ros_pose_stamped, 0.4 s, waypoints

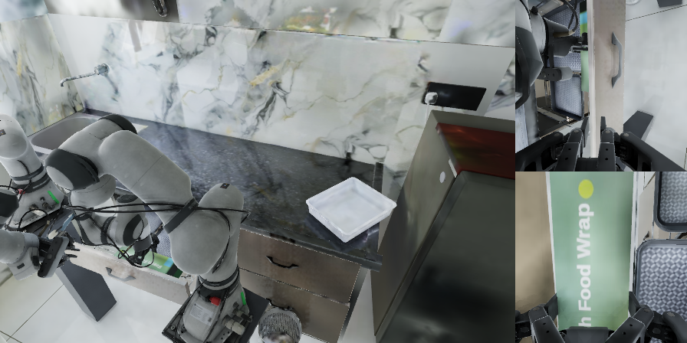R 56 -36 -137, -4 0 -100, 99 13 -4, 89. L -117 87 50, 57 8 -82, -81 -11 -57, 20. Camera -370 -802 896, 70 39 -60, 48 -87 -1
right_pose: {position: {x: 0.0559, y: -0.0358, z: -0.1373}, orientation: {x: -0.658, y: -0.753, z: 0.013, w: 0.016}}
right_gripper: {position: 0.0887}
left_pose: {position: {x: -0.1172, y: 0.0870, z: 0.0497}, orientation: {x: -0.718, y: 0.627, z: -0.196, w: 0.228}}
left_gripper: {position: 0.0202}

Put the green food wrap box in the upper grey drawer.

right_pose: {position: {x: 0.0573, y: -0.0405, z: -0.0472}, orientation: {x: -0.658, y: -0.753, z: 0.015, w: 0.014}}
right_gripper: {position: 0.0892}
left_pose: {position: {x: -0.1172, y: 0.0869, z: 0.0497}, orientation: {x: -0.718, y: 0.628, z: -0.195, w: 0.228}}
left_gripper: {position: 0.0204}
